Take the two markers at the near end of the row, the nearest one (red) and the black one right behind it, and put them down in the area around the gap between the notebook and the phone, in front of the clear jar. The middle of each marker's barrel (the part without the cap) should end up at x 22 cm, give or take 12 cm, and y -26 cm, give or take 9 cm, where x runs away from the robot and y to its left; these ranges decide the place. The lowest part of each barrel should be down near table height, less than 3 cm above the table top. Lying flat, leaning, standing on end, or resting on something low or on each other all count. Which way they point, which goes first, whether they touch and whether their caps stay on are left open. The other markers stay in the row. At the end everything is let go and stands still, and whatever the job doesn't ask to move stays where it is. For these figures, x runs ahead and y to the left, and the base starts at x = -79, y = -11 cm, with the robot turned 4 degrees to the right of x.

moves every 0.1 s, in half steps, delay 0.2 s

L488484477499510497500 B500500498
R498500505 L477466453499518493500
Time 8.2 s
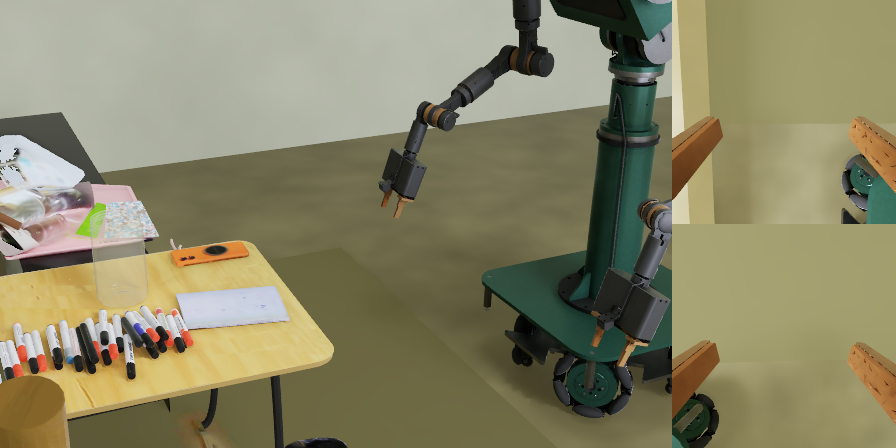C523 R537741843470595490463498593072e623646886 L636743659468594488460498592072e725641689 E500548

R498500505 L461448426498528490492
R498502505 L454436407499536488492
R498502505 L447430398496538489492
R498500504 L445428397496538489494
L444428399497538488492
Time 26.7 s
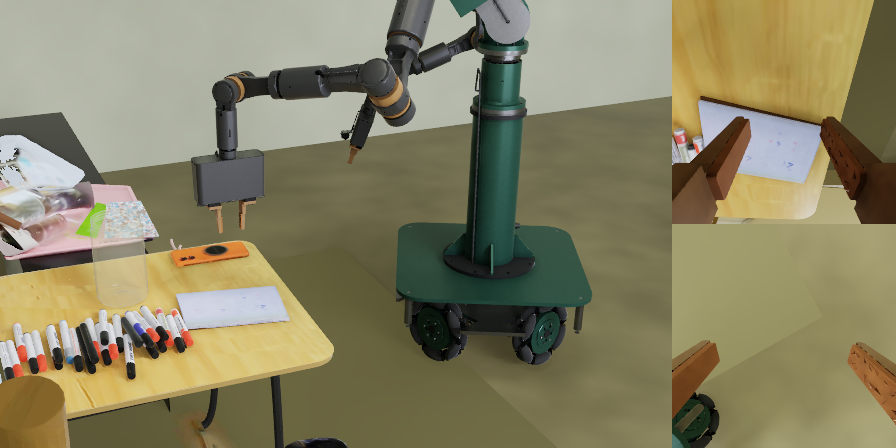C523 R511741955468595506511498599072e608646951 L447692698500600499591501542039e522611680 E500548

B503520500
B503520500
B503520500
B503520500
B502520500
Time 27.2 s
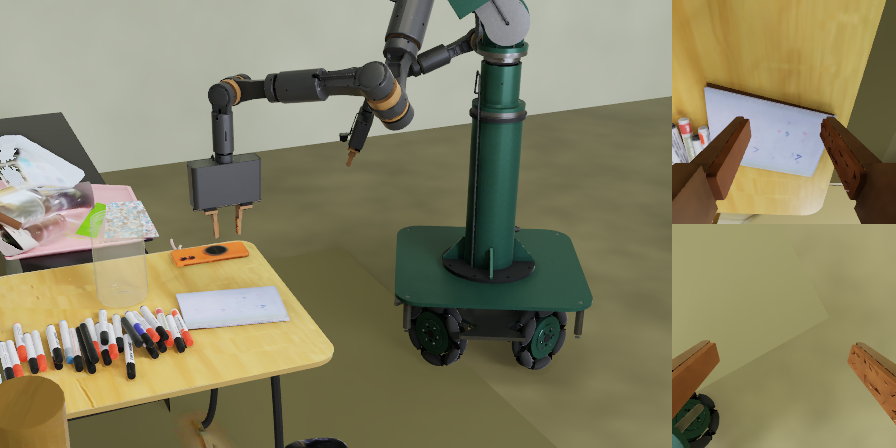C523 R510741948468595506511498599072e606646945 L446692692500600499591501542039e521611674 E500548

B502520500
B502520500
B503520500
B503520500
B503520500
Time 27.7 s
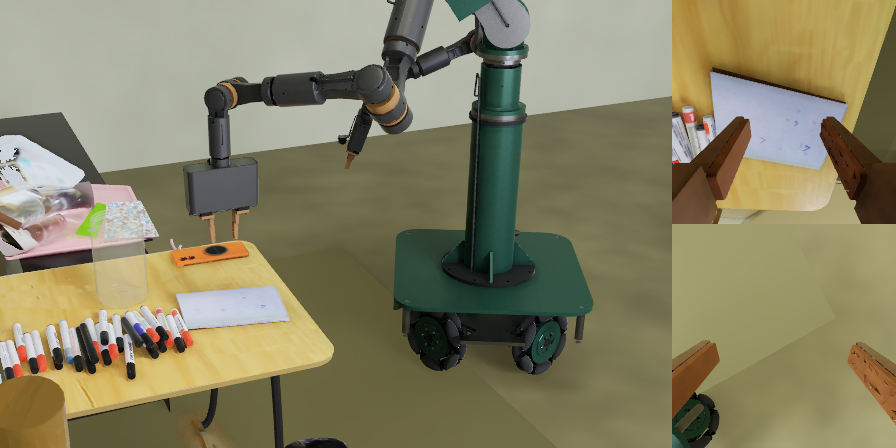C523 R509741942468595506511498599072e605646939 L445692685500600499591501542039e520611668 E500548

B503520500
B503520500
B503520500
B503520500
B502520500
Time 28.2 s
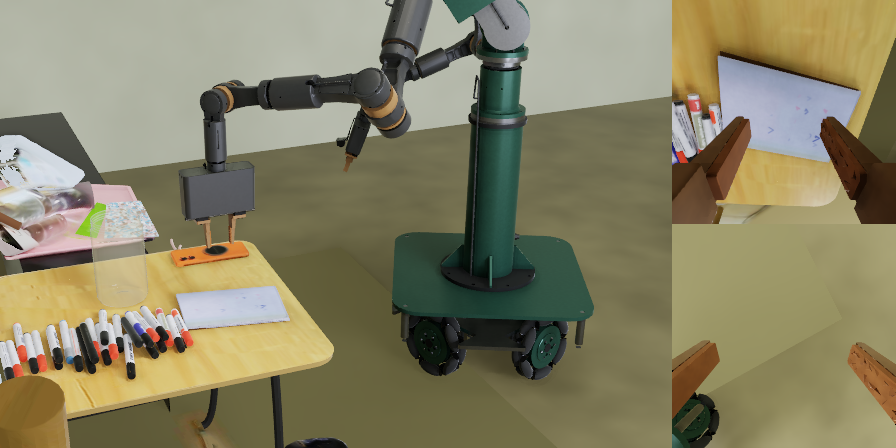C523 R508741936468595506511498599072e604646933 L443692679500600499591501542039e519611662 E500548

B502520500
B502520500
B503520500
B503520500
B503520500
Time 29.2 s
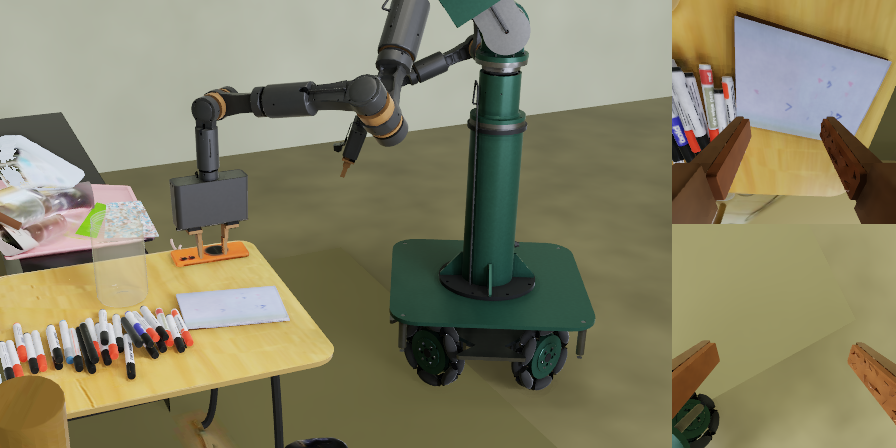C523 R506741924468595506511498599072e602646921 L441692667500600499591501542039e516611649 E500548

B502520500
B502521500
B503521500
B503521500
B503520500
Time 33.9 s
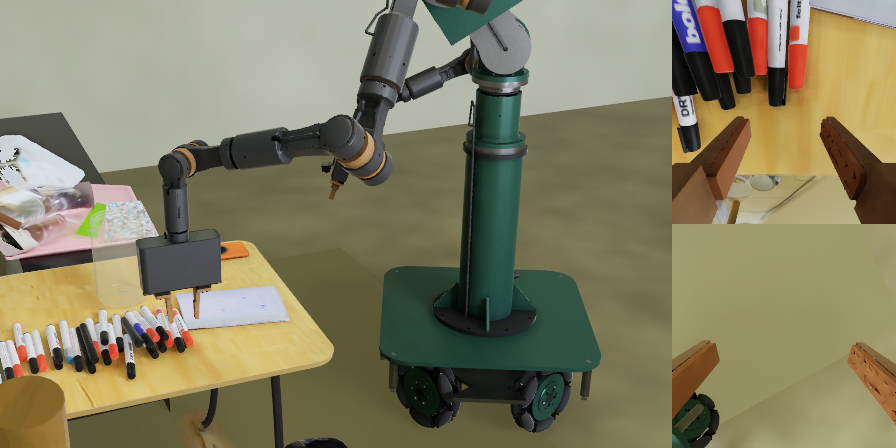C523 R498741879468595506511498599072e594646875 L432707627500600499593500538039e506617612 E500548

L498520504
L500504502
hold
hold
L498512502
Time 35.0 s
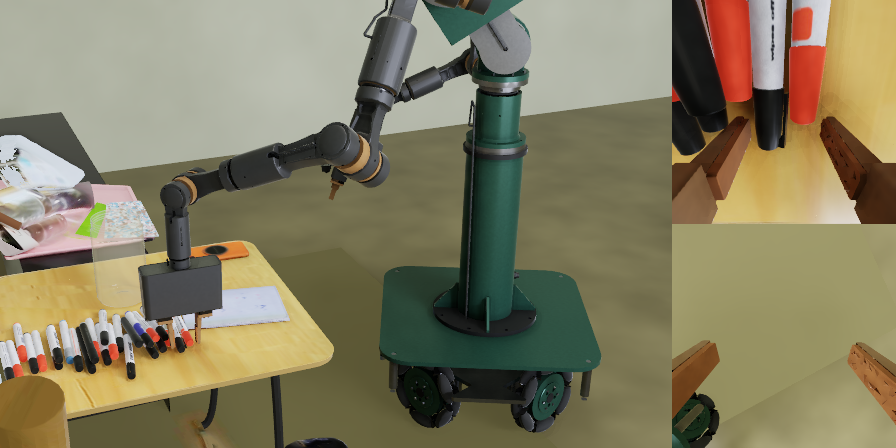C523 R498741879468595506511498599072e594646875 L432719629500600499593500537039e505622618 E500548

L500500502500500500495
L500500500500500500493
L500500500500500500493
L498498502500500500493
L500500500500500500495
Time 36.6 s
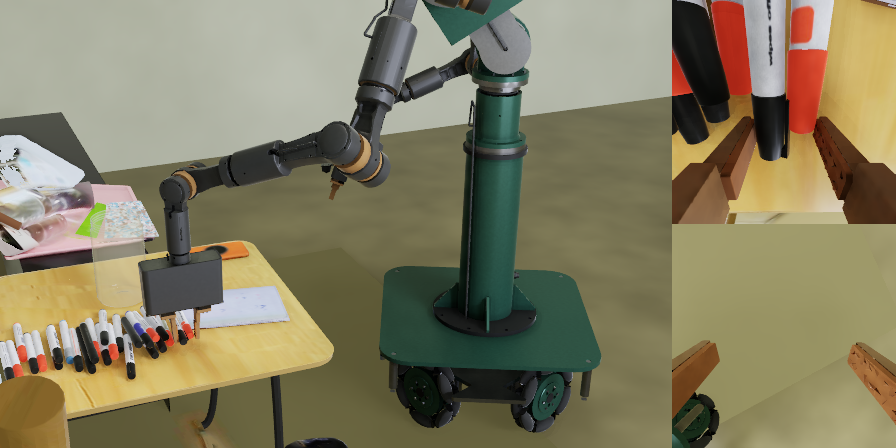C523 R498741879468595506511498599072e594646875 L433715628501600500593499537031e505621616 E500548

L500480496
L498496498
hold
hold
hold
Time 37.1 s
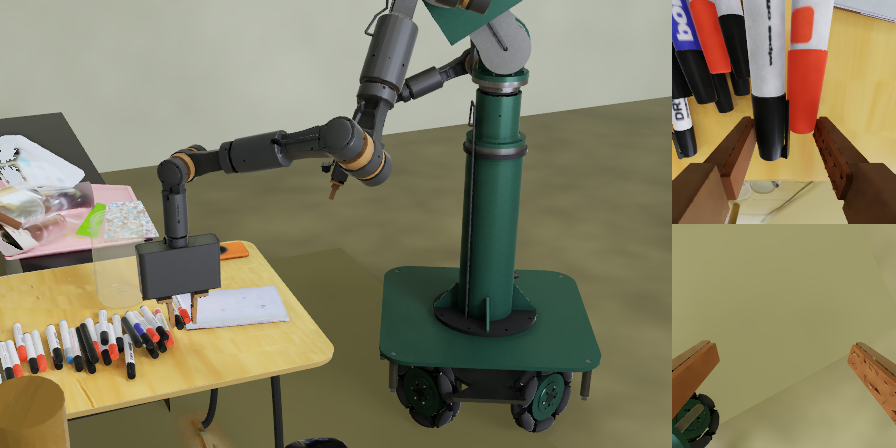C523 R498741879468595506511498599072e594646875 L432708627500600499593500537031e506618613 E500548

L506498532500494500500
L513496561498486500500
L521496593500480500500
L524494615502474500500
L525496625502470500500
L525496627500466502500
L527500626500460502500
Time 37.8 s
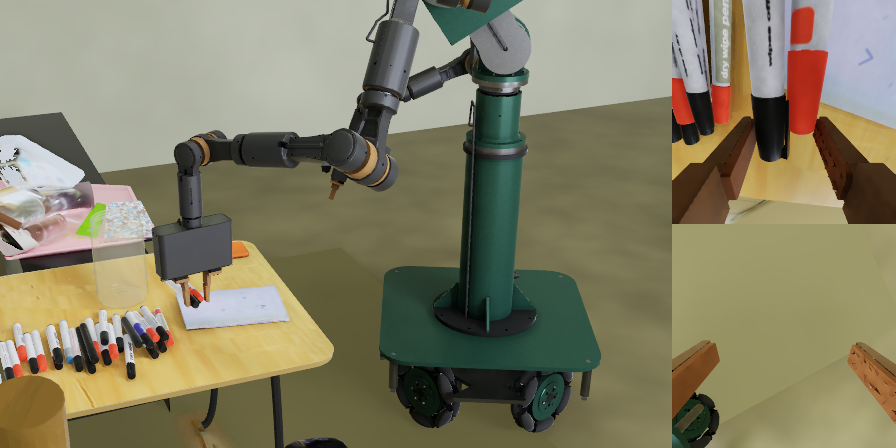C523 R498741879468595506511498599072e594646875 L437706648500600499583501555031e508625620 E500548

L527502628502454500500
L525504625502448500500
L525506619502446500500
L524508615502446500500
L522506611502446502500
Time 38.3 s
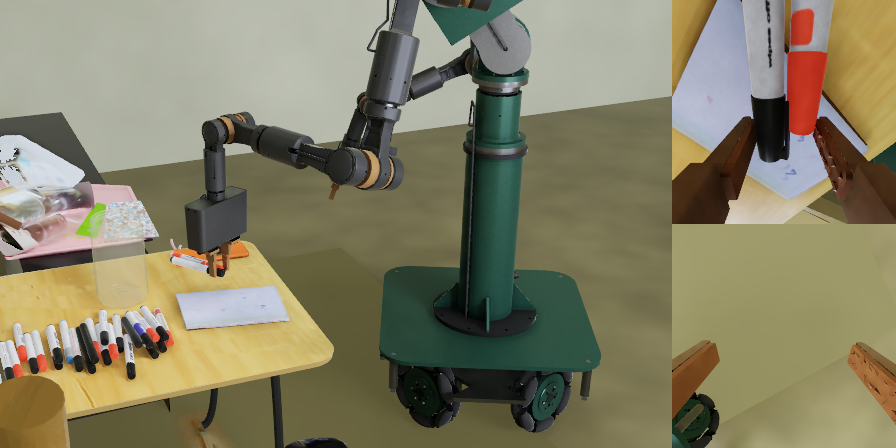C523 R498741879468595506511498599072e594646875 L443706680499600498550502586031e510638641 E500548

L518528585502460500500
L514550559502474500500
L508550527500486500500
L504548506
L500532500
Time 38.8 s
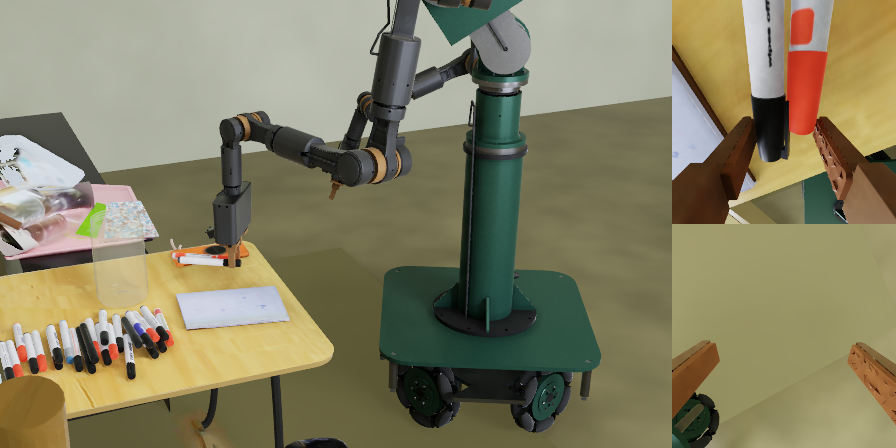C523 R498741879468595506511498599072e594646875 L448714703499600499515501599031e514644661 E500548

L502518500
L500510500
hold
hold
hold
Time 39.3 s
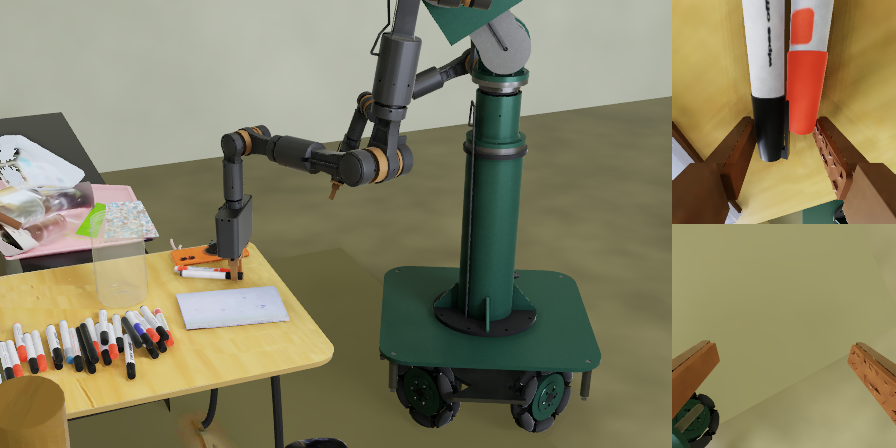C523 R498741879468595506511498599072e594646875 L448720703499600499514501599031e515645663 E500548

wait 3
L500500500500500500514
L500500500500500500513
L500500500500500500506
hold
hold
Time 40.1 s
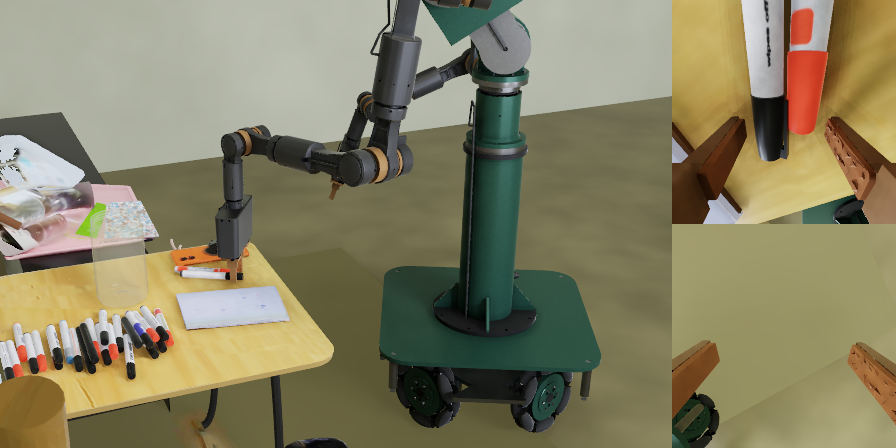C523 R498741879468595506511498599072e594646875 L448720703499600499514501599044e515645663 E500548

hold
L500480500
L500458500
L498440500
L500428500
L498420500
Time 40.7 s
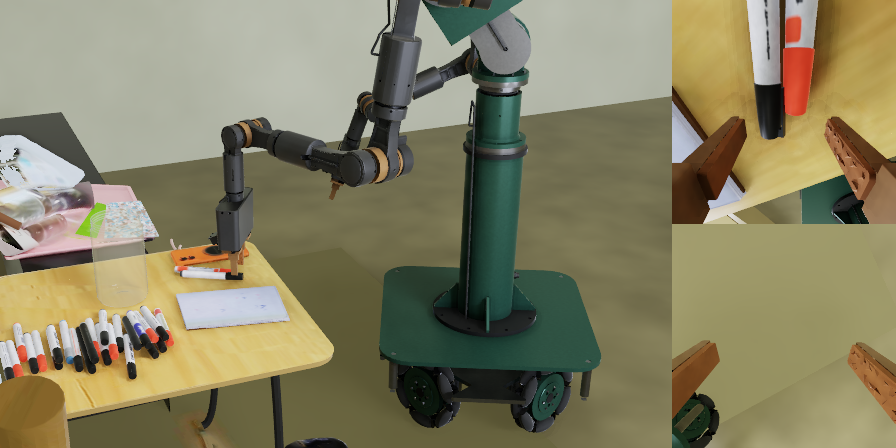C523 R498741879468595506511498599072e594646875 L449715703500600499514501599044e514645663 E500548

L498420500
L496434502
L498450502
L498476500
L498494500
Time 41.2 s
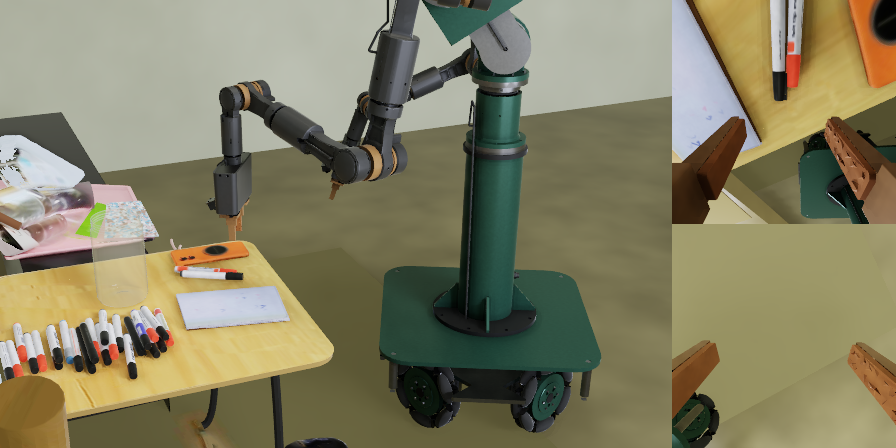C523 R498741879468595506511498599072e594646875 L449695703500600498514502599044e512643663 E500548

hold
hold
hold
hold
hold
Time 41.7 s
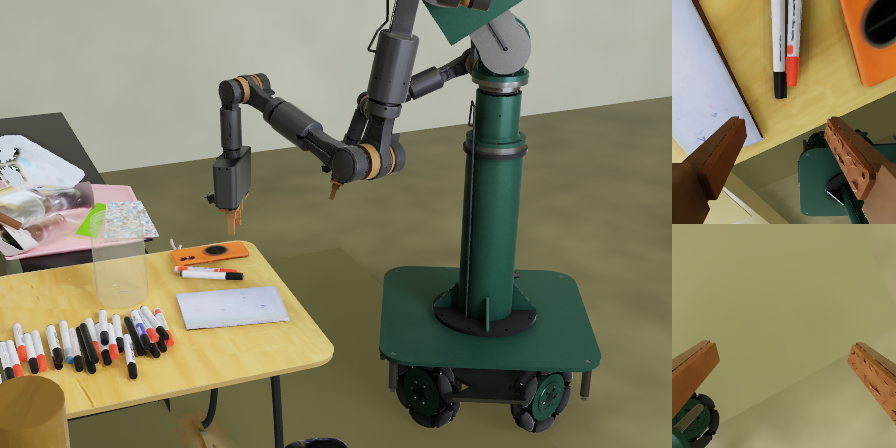C523 R498741879468595506511498599072e594646875 L449693703500600499514501599044e511643663 E500548

hold
hold
hold
hold
hold
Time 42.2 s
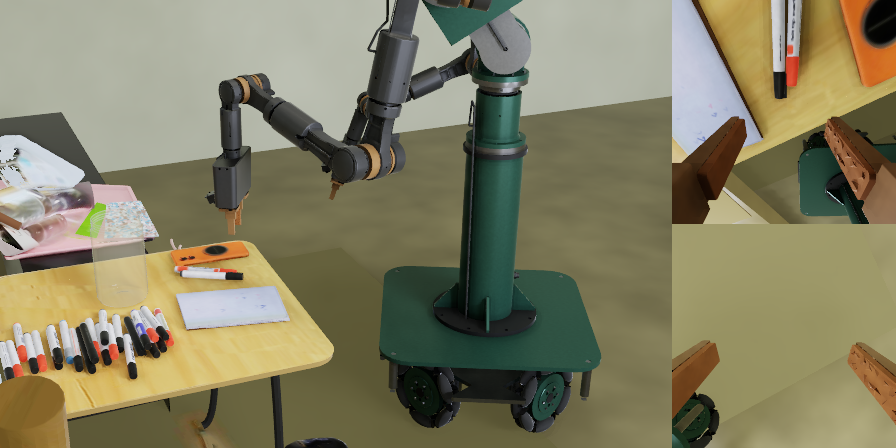C523 R498741879468595506511498599072e594646875 L449693703500600499514501599044e511643663 E500548

hold
hold
hold
hold
hold
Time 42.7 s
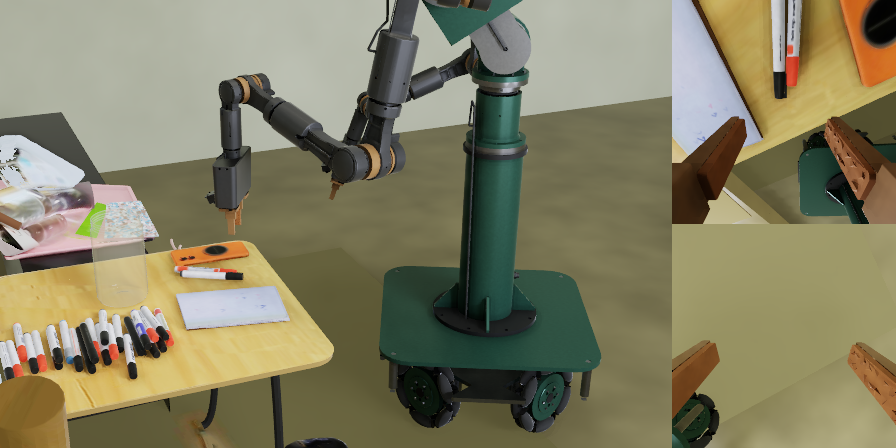C523 R498741879468595506511498599072e594646875 L449693703500600499514501599044e511643663 E500548

done
